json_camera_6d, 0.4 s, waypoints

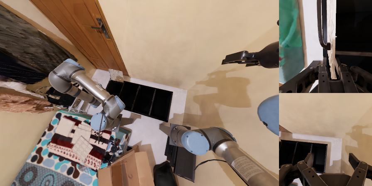R 420 -132 346, 16 -17 97, 98 15 -14, 88. L -457 93 1166, 4 50 86, 30 -83 47, 24. Camera 1598, -10 -33 -94
{"right": {"position": [0.420, -0.132, 0.346], "rotation": [0.119, -0.974, -0.191, 0.979, 0.147, -0.140], "gripper": 0.088}, "left": {"position": [-0.457, 0.093, 1.166], "rotation": [-0.954, -0.236, 0.184, 0.296, -0.831, 0.470], "gripper": 0.024}}

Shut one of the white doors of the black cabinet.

{"right": {"position": [0.420, -0.132, 0.346], "rotation": [0.119, -0.974, -0.191, 0.979, 0.147, -0.140], "gripper": 0.088}, "left": {"position": [-0.448, 0.069, 1.181], "rotation": [-0.955, -0.237, 0.180, 0.298, -0.792, 0.533], "gripper": 0.024}}
